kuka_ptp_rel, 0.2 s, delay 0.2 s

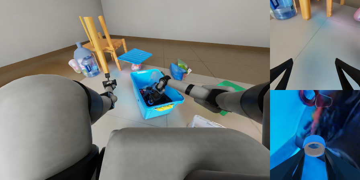R joints -40 28 -51 -82 49 70 -15, 478 -90 175, -7 29 -95, 61 -75 -27, 39. L joints -30 -3 28 -40 -8 7 -3, 718 346 206, 85 24 -47, 27 -96 0, 89. Torso joints 15. Base. Camera 63 59 751, 70 1 -71, 1 -100 -1

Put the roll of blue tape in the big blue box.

R: PTP_REL {A1 -0.17, A2 -3.05, A3 -0.35, A4 4.08, A5 -2.35, A6 -0.29, A7 -1.86}
R: GRIP(0.0)
